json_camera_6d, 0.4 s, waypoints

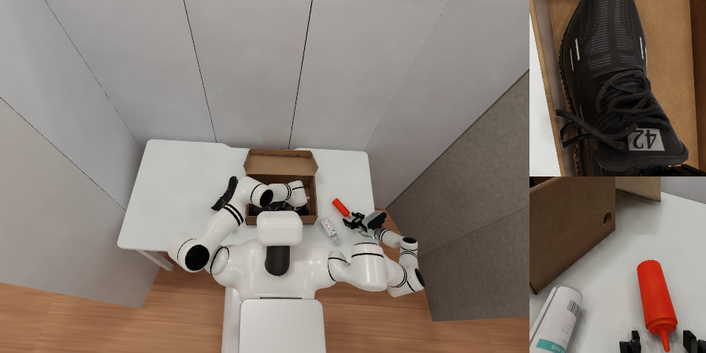R 402 196 1385, -41 -21 89, 83 -49 27, 51. L 140 123 1360, 8 21 97, 9 -98 20, 6. Camera 1329, 2 -47 -88
{"right": {"position": [0.402, 0.196, 1.385], "rotation": [-0.379, -0.847, -0.373, 0.830, -0.489, 0.267], "gripper": 0.051}, "left": {"position": [0.140, 0.123, 1.360], "rotation": [-0.993, -0.066, 0.101, 0.086, -0.975, 0.204], "gripper": 0.006}}

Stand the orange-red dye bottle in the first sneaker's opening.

{"right": {"position": [0.401, 0.200, 1.383], "rotation": [-0.329, -0.825, -0.459, 0.832, -0.483, 0.272], "gripper": 0.052}, "left": {"position": [0.140, 0.129, 1.367], "rotation": [-0.991, -0.082, 0.103, 0.104, -0.970, 0.222], "gripper": 0.000}}
